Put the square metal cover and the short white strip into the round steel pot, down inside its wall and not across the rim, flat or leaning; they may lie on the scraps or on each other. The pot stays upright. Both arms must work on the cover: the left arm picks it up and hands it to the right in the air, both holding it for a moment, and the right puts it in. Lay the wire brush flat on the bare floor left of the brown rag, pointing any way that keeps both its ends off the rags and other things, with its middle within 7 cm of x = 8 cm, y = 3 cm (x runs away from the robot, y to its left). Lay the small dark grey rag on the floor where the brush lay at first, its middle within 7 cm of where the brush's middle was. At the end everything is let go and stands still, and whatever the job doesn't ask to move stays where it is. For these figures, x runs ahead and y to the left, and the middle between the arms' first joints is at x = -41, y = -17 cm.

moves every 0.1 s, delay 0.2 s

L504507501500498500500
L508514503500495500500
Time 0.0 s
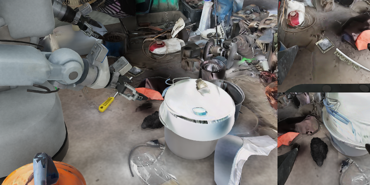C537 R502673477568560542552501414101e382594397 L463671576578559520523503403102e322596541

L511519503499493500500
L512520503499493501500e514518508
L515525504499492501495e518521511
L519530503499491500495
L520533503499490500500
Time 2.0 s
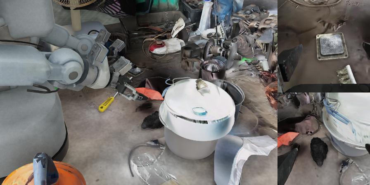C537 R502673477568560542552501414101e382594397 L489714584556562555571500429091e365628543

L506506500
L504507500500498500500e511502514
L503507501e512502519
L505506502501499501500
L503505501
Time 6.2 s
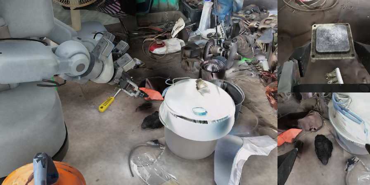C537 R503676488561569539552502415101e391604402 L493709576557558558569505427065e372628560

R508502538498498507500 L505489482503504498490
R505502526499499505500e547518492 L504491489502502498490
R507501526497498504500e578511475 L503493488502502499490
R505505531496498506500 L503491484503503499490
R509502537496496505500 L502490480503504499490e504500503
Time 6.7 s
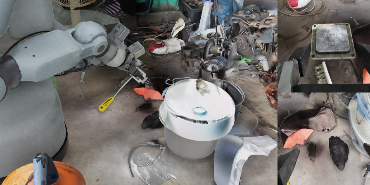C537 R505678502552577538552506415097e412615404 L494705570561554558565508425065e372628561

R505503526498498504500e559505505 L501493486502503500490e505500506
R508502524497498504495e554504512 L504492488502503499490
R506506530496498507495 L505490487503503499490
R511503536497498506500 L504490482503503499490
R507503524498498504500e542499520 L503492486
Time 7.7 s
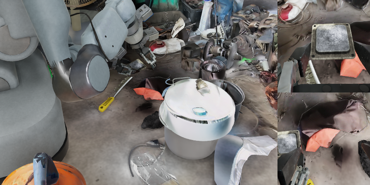C537 R509681533529590532556511418092e465621421 L494698554567548556557515419065e374629561

R490512525496498506500 L502497500
R489510531497498507500 L502498500
R494508519497500504500 L502498500
R492508512498500502500e519491512 L502498500
R487509510499499503500e523488508 L502499500
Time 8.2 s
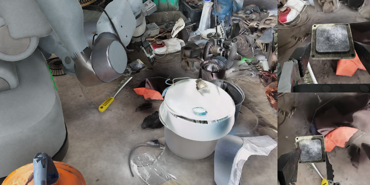C537 R506685545521593528556512418092e475620435 L495697553568548556556515419065e375629560

R491507508 Le504500504
R492506507498500501500 Le504500505
R491505507e515491508
R493504506499500502500e521487505
R498503502
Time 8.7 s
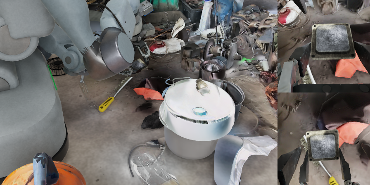C537 R499688551517595527556513418092e481617440 L496696553568547556556514419065e376629561

R497503503
R494504505500499501500e515489505
R494504504e520485505
R501502500
hold
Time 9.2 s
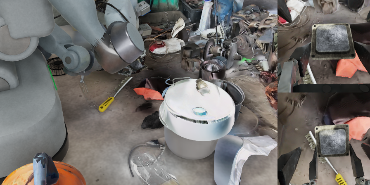C537 R497689553516595527557514419092e487613443 L495697553568547556557514419065e376629561

Re505496502
Re505496502
R502500499
hold
hold
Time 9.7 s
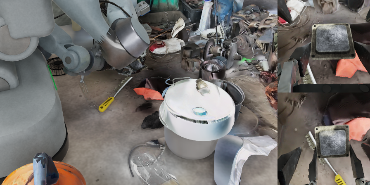C537 R497689553516595527557513419092e490611443 L495697553568547556557514419065e376629561

R503507502
R505512503
R504513503e509492507
R501507502e512489506
R503505502
R503506502
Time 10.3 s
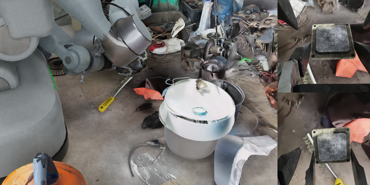C537 R499694553516595527557513419092e491609445 L495697553568547556557514419065e376629561

R502507502
R501506503e508493506
R501507503e509491507
R504505502
R501503502499499500460
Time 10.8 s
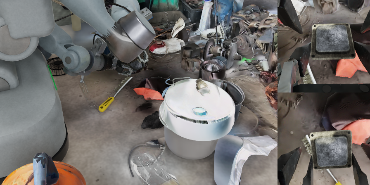C537 R500697554516595527557513419092e493607446 L495697553568547556557514419065e376629561

R499501502500499500460
R499499502500500500460
R500500500500500500460
R500500500500500500460
R500500500500500500460
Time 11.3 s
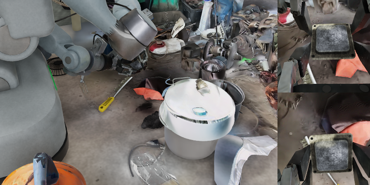C537 R500698555515595526557513419064e495606447 L495697553568547556557514419065e376629561

hold
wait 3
L500500500500500500523
L500500500500500500523
L500500500500500500519
L500500500500500500506
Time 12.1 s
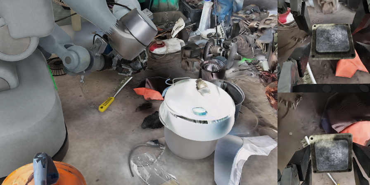C537 R500698555515595526557513419064e495606447 L495697553568547556557514419080e376629561

hold
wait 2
R508494506 L489492499499499500500
R516488512 L478484498498498501500
R526485512500501499490 L475482508496495501500
R529487507 L480482519495493500500
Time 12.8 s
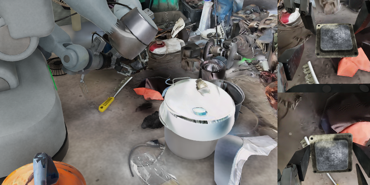C537 R504695557515595526557513419064e497604449 L490693554566549557559514420086e371627562

R526491503499502499490e514484508 L485485523496494500500e477493501
R527493496498503499490e515483505 L484486522496495501500e475492498
R531496488496502498490 L481486524495493501500
R533498483496503498490 L481484526495493501500
R523499487498503499490 L488488516496495501500
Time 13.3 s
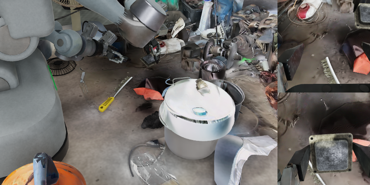C537 R519692555518596522554509417064e502598452 L480686566558554560567509427086e360624564

R523498488498503499490 L488487517496495500500e481493493
R528498486497503499490e512483500 L484486522495494501500e476491491
R535497484497504498490e514480500 L480484526495493501500
R527498488497502498490 L488488517497495500500
R522499487497502499490 L487488518497495500500
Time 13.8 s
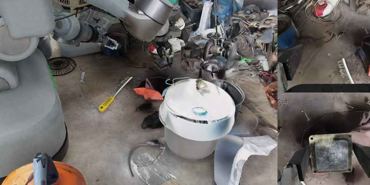C537 R531691549521596517550505414064e505593451 L473680576552559561574506433086e352620564

R526499486497503499490 L483487521495494501500e481491492
R534498483497504498490 L481482528496493501500e479490489
R524498488498503499490e509485502 L487489517496495500500
R523498488498502499490e509483503 L488488517497495500500
R529497485497502498490 L483487521495494501500
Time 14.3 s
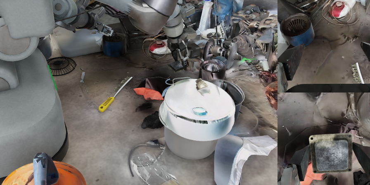C537 R544690542523597512545500411064e508589451 L466673587545563563580503440086e345616562

R534498481496504498490 L481482527495493501500e485492491
R523499487497503499490 L488486519498495500500e489495485
R522500488498502499490 L496495506
R525501486498502499490e506487504
R532500480497503498490e507484505
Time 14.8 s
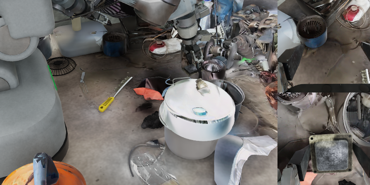C537 R556690536525597506542495409064e511583452 L459668596539567563585501447086e340613560

R524499486498501498490 Le498501489
R520502486499500500490 Le497501487
R523505480499501500490
R530504475
R521503481e504489502
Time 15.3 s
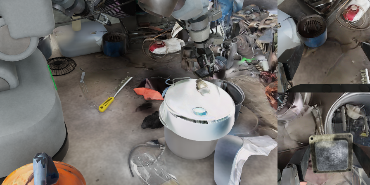C537 R569690528527596503540492408064e513579453 L459668595539568563585501447086e340613557

R516503485e505488504
R516503486
R514504486 Le498500490
R511503489 Le498500491
R509502491
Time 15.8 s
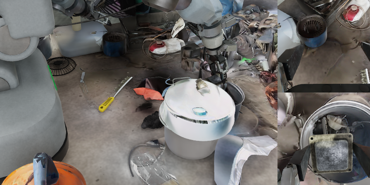C537 R578692520527596503539492408064e515575452 L460668595539567563585501447086e340613557

R507502492e503492505
R506502493e503490506
R508500494
R506501496
R505502496
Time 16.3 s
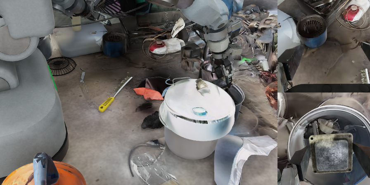C537 R582693516527596503538492408064e515573453 L459668595539568563585501447086e340613555

R503501497
Re502494505
Re502494505
hold
hold
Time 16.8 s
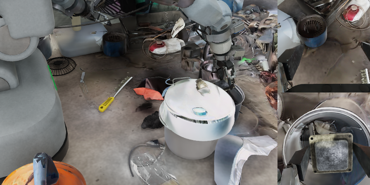C537 R583693515527596502538492408064e515572454 L459668595539568563585501447086e340614555

hold
hold
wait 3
R499504500
R499508500
R499511499
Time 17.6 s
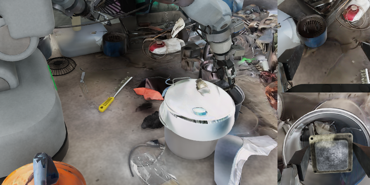C537 R583694515527596503539492408064e515572455 L459668595539568563585501447086e340614555

R500512497
R500517497
R500520498e495508514
R499517497e496507514
R502512496
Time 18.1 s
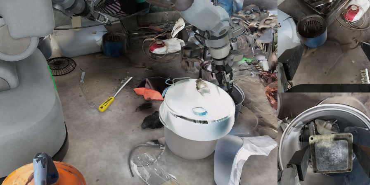C537 R582701516527596503539492408064e514576458 L459668595539568563585501447086e340614555

R502511496
R500511498
R500509498
R501508498
R501507498
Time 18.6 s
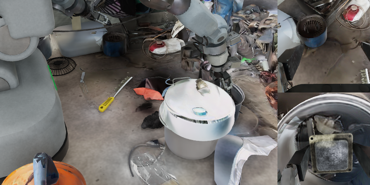C537 R582707515527596503539492408064e512579462 L459668595539568563585501447086e340614555

R501505498
R501504498
R500504499
R500503499499500500514
R500502499499500500513
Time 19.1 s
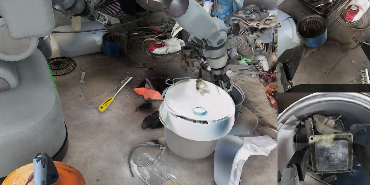C537 R582709515527596503539492408064e511581464 L459668595539568563585501447086e340614555

R501501498500500500511
R500501497
R500501497
R500501498
hold
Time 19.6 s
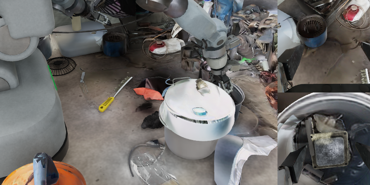C537 R582709515527596502539492408076e511581464 L459668595539568563585501447086e340614555

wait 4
R500491500
R500483501
R501476504
R500475507
R492465513
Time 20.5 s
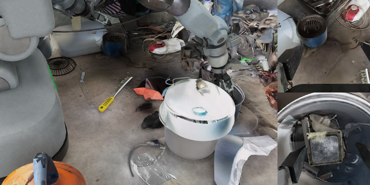C537 R582703514527596501538491408076e513576460 L459668595539568563585501447086e340614555

R484455519
R475467528
R470485530
R466494528
R478494520
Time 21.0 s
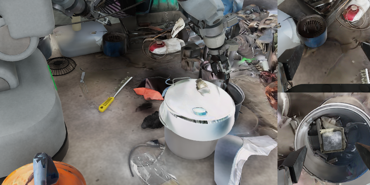C537 R573690522527596501538490408076e517568454 L459668595539568563585501447086e340614555

R477496518501497500500
R472498516502496499500
R464500518502495499500
R475500511501496500500
R473503507502495499500
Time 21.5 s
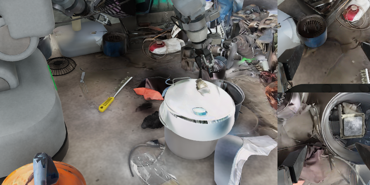C537 R561689529529596504542492409076e517568454 L459668595539568563585501447086e340614555

R470506504503493498500
R459510505503491499500
R470507504502494500500
R470507503503494500494
R469507503504492498494
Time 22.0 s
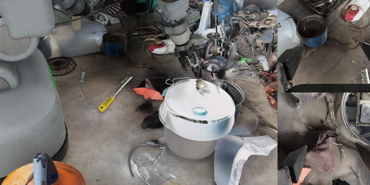C537 R547692532530595511551494414076e517569449 L459668595539568563585501447086e340614555

R459511502503491499495e496513485
R470507503502494500500e496512490
R471507503503495500500
R471506504504493498500
R459511501503491499500
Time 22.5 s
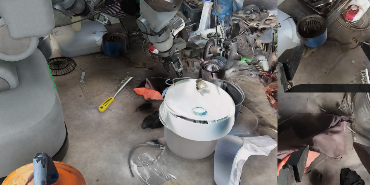C537 R535695533532592521561496421070e515573445 L459668595539568563585501447086e340614555

R471507501502494499500
R472507502503494500494e495511493
R469507503504492498494e494513491
R460511501503491499500
R471507501502494500500
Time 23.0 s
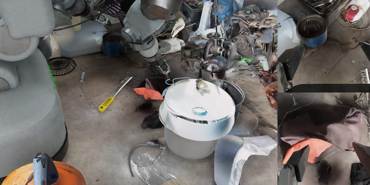C537 R520700534532590530571498429066e514577442 L459668595539568563585501447086e340614555

R473506502503494499500
R468507504504492498500
R458512501503491499500
R471507502502494500500e493513497
R473506501502495500494e492514496
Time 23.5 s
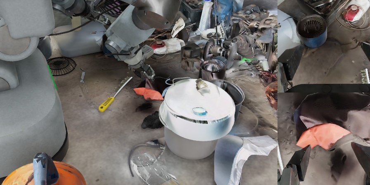C537 R504704534531587540580499440065e511582441 L459668595539568563585501447086e340614555

R471506503503494498494
R462510502503492498500
R471507501502494499500
R473508500502494500500
R470509503503493498500
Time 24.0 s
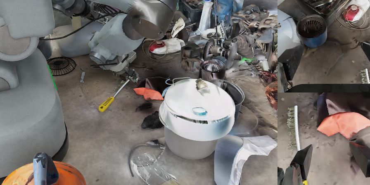C537 R489708535528584547587499450059e507589441 L459668595539568563585501447086e340614555

R464512500503493499500e488519499
R475509499502495499500e490515496
R484511497
R488511498
R486512497
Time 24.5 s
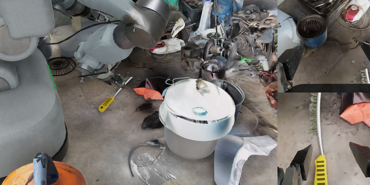C537 R478712535525581553591499458059e504595441 L459668595539568563585501447086e340614555

R489509498
R492507499500499500500
R493506500
R495505500
R494505500
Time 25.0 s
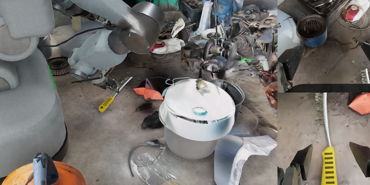C537 R472717534525581553591499458059e501599442 L459668595539568563585501447086e340614555

R495505499e494507497
R495505499e494507496
R498503499
hold
R502499501
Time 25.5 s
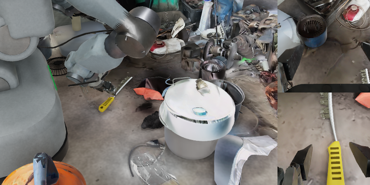C537 R469719533524581553591500459059e499601442 L459668595539568563585501447086e340614555

R502499501
hold
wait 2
R501506499
R502511499500499500500
R501512499
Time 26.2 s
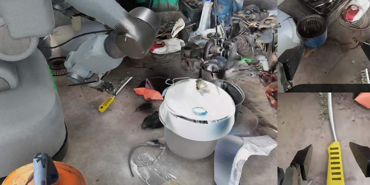C537 R470720533525581553591499458059e498602442 L459668595539568563585501447086e340614555

R500507499
R498506499
R498506500
R499507499
R499508499e495505496
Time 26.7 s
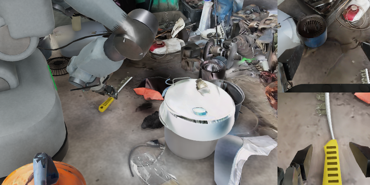C537 R470724533524581553591499459059e497603442 L459668595539568563585501447086e340614555

R499508499500499500500e494505496
R499505498
R501502499500500500460
R500501500501499500460
R500500500501499500460
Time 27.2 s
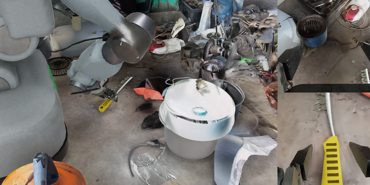C537 R470726532524581553592499460048e496605441 L459668595539568563585501447086e340614555

R499501499500500500471
R499501499499500500476
R499501499499500500476
R499501499500500501476
hold
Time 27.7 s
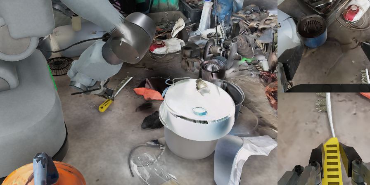C537 R471726533524581554592499460025e496605441 L459668595539568563585501447086e340614555

hold
hold
hold
R498485500
R497469501
R504466517501498500490
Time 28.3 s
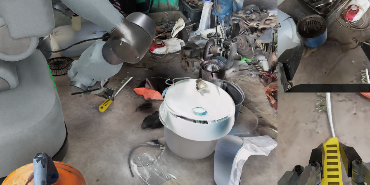C537 R470725531524582553592499460025e497603441 L459668595539568563585501447086e340614555

R511472531502496500490
R514480529502497499490e506493505
R515489529502497499490e503497506
R516495532502496500490
R524496536502495499490
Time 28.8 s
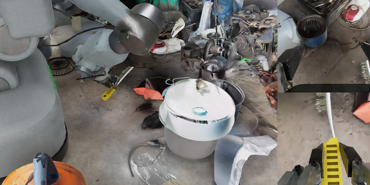C537 R473716540520582554594500465025e501599443 L459668595539568563585501447086e340614555

R521495526501497498490
R520496525501498498490
R518497531501496499490e499502511
R525494538502495499490e499502513
R520495526
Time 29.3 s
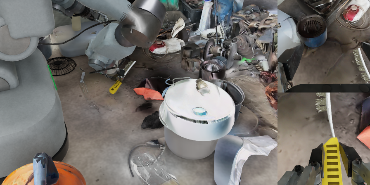C537 R482715556515582555597500474025e502597451 L459668595539568563585501447086e340614555

R519496525501498499490
R519497531501496499490
R525494538502495498490
R521496525501497498490e496503509
R519507520501498498490e490511509
